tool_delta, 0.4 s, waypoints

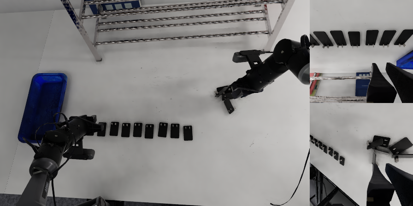R 163 748 337, -43 90 -5, 85 42 30, 24. L -321 739 271, 5 79 61, -100 0 8, 26. Camera 823, -13 91 39, 99 14 0

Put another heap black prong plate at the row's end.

R500497557502490503497 L500500500500500500501
